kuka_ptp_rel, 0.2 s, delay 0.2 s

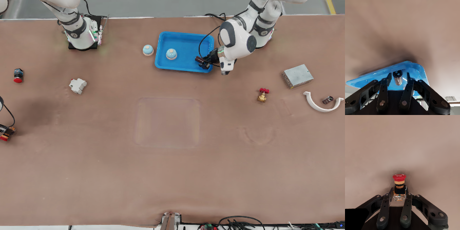R joints -25 38 -4 -103 5 142 -10, 575 -837 23, 0 0 -100, -35 -94 0, 36. L joints -20 11 -31 -157 -87 153 -23, 171 192 24, -31 -48 -82, 85 -53 0, 46. Camera 864 33 1039, -34 -1 -94, 0 100 -2

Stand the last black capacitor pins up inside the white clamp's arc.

R: GRIP(0.2)
L: PTP_REL {A1 -0.07, A2 0.12, A3 0.13, A4 0.10, A5 0.23, A6 -0.06, A7 -0.13}
L: GRIP(0.0)
